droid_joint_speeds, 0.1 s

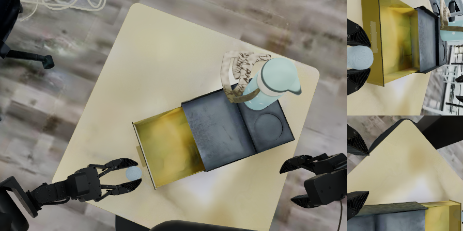R joints 40 -63 2 -127 19 3 62, 150 -238 144, -16 40 -90, 93 37 0, 62. L joints 12 53 -49 -78 12 -35 -22, 167 152 50, 24 -83 -50, -96 -27 0, 36. Camera 162 45 967, 18 0 -98, 3 -100 0

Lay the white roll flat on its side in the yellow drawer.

[0.00, 0.00, 0.00, 0.00, 0.00, 0.00, 0.00, 0.42, 0.23, 0.55, 0.06, -0.85, 0.16, 0.32, 0.22, 1.00]
